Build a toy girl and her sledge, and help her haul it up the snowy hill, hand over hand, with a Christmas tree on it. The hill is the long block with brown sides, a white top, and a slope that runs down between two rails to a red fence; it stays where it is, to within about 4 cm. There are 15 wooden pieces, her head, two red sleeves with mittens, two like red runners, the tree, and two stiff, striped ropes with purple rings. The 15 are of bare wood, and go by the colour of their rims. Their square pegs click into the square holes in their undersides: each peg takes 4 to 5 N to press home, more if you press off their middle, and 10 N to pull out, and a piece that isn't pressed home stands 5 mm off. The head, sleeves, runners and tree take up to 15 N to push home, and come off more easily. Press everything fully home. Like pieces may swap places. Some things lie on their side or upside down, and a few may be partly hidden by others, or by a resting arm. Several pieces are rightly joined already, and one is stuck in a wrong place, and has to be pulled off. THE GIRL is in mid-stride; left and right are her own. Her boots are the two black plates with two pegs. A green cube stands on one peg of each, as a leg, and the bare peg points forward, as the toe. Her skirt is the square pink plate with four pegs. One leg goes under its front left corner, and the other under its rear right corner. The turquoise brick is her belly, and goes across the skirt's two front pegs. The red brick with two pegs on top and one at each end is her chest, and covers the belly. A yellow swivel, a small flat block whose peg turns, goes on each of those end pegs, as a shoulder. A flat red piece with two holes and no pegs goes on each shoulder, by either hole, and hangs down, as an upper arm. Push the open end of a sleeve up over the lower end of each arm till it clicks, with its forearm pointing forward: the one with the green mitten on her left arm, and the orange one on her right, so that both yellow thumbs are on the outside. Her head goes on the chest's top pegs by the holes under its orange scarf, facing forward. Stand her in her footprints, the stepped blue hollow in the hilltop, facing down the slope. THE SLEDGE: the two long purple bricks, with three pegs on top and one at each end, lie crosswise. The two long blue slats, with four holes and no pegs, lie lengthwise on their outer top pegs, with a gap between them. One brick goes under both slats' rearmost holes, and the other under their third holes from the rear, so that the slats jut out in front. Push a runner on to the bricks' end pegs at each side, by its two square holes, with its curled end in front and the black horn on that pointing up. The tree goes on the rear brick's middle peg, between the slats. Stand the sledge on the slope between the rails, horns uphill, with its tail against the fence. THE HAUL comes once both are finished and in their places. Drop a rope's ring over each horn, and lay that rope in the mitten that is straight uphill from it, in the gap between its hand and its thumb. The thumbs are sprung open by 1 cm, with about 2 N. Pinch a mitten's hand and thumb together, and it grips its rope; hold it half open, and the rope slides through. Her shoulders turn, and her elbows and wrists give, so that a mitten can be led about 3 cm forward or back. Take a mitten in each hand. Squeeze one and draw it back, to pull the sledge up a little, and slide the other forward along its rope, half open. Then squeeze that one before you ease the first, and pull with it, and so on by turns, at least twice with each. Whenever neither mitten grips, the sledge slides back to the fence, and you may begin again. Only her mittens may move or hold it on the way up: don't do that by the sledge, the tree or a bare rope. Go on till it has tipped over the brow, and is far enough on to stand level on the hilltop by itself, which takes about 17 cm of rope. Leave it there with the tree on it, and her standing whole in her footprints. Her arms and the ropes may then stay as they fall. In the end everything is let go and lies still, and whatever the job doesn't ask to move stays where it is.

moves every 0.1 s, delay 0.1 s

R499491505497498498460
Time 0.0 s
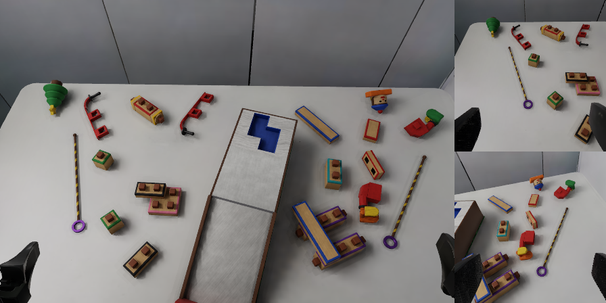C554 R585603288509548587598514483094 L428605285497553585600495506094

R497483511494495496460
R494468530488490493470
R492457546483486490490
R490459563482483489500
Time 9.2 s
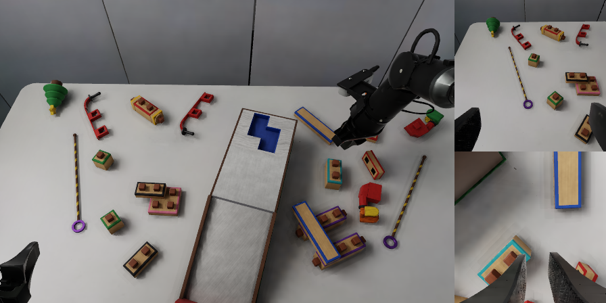C554 R568647362485598515583504556018 L428605285497553585600495506094

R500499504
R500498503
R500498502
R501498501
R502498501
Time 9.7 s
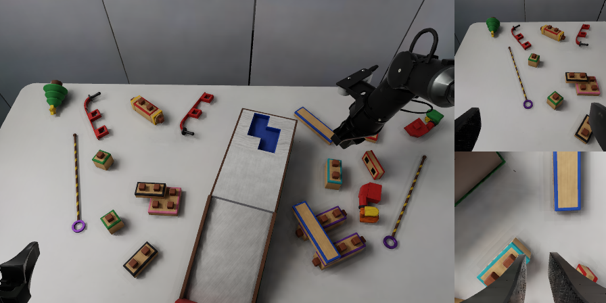C554 R568647363485598515583504556018 L428605285497553585600495506094

R502498500
R502497500
R502497501
R502497501
R502497501
R502498500
R502498500
R502498500
R502498500
R502498500
R500497508501499500532
R498496517502498500532
R494495534503497499519
R491496547503495499500
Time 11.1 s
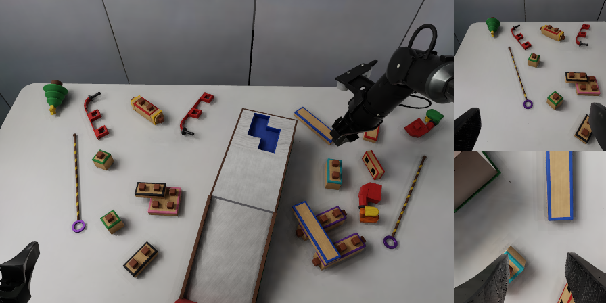C554 R568646368484597518583503556048 L428605285497553585600495506094

R489508546503495499500
R489519539502495499500
R492525522500496499500
R495523510499497498500
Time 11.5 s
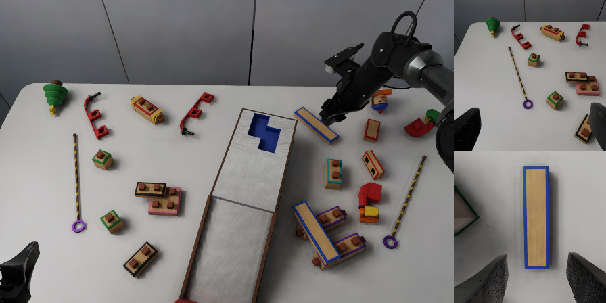C554 R564649383483596521581501559049 L428605285497553585600495506094

R498513503
R499504502
R500499503
R500498502
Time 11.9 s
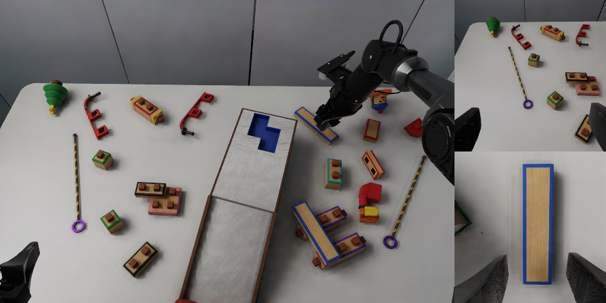C554 R563654384484597519580501560049 L428605285497553585600495506094

R500498502
hold
hold
hold
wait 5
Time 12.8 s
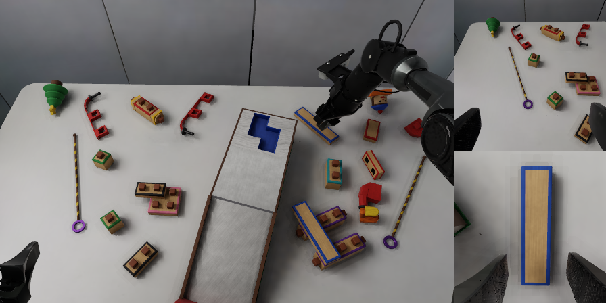C554 R563654385485597520580500560049 L428605285497553585600495506094

R499504501
R499509502
R498516504
R497523504
R496525504
R496523504
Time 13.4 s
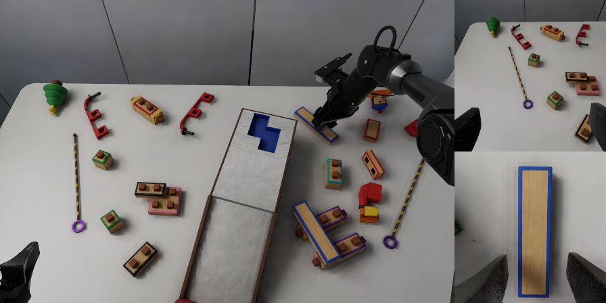C554 R563659386485597520580500561049 L428605285497553585600495506094

R497517504
R497512503
R498506502
R499503500
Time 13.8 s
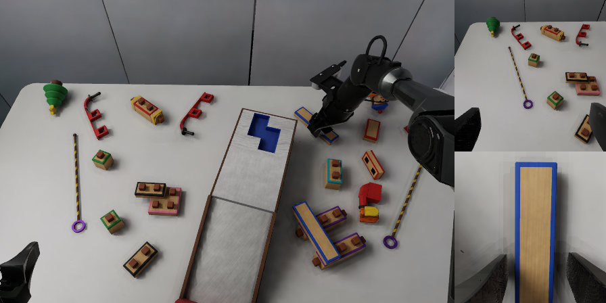C554 R562664387485597520579500561049 L428605285497553585600495506094

R499502500
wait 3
R500502499
hold
hold
R500501499500500501468
R500501499500500501468
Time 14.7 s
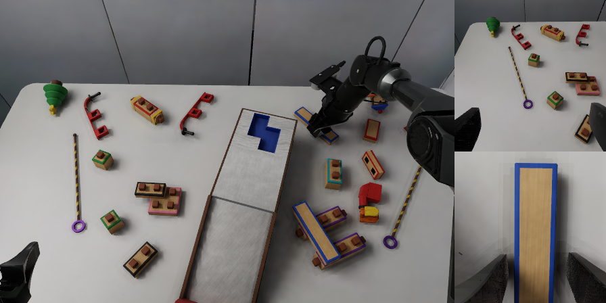C554 R562664387485597520579499561043 L428605285497553585600495506094

R500501499500500501481
R500501498499501501488
R500501498499501501488
R500501498499501501488
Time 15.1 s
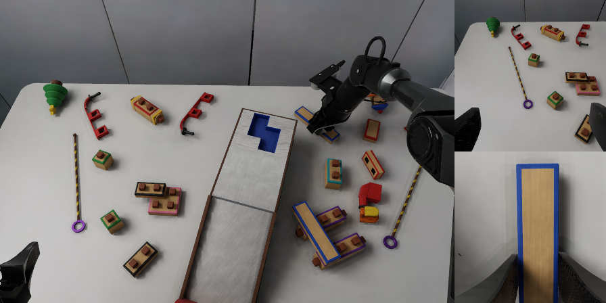C554 R562664388485597521579499562031 L428605285497553585600495506094

R500501498
R500501498
R500501498
R500501498
R501501498
R501501498
R500501498
R500501498
R500501498
R500501498
R500501498
R500501498
R500501498
R500495498
R500488498
R505469486498501500490
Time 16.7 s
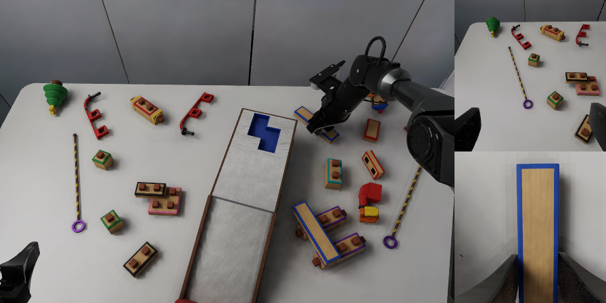C554 R562664387484597521579500561031 L428605285497553585600495506094

R510450475
R517446455498504500490
R523453440498505501490
R525469428496506501490
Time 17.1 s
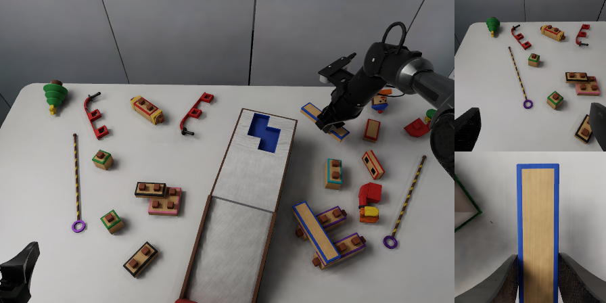C554 R564651377484597518580502560031 L428605285497553585600495506094

R524479425497506501490
R517486424498506501490
R512490423498506501490
R499495422496508501490
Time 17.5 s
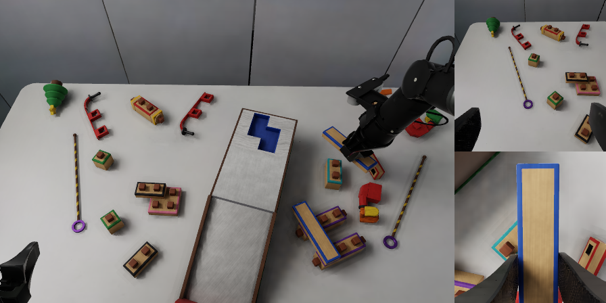C554 R570645354484598514584506555031 L428605285497553585600495506094

R490498421494510502490
R483508430493512501490
R479517439493512501490
R485520464496509500490
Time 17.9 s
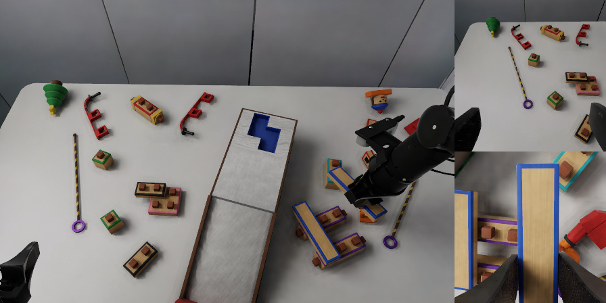C554 R567645324484598507589512545031 L428605285497553585600495506094

R493519485499505500490
R498510500
R499504504
R499500506502500500490
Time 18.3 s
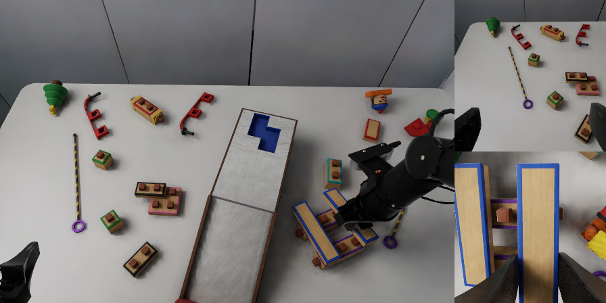C554 R564650317484599505591513538031 L428605285497553585600495506094

R499497508502500500490
R499498507
R499498506
R499498506
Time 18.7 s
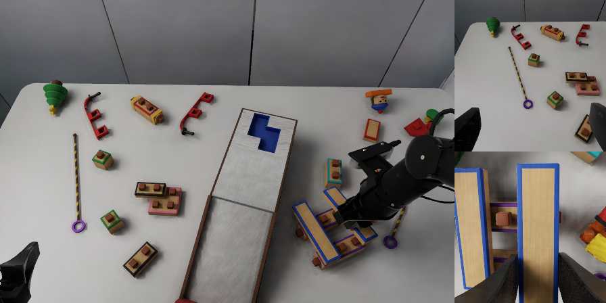C554 R564650318484598506592513538031 L428605285497553585600495506094

R499498505
R499498505
R499499505
R499499505
R499499505
R499498505
R499498505
R499499504
R499499503
R499499503
R499499503
R500499503
R500499503
R500499503
R500499502
R500499502
R500499502
R500500502
R500500502
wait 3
R501505498500501499490
R501511494498503498490
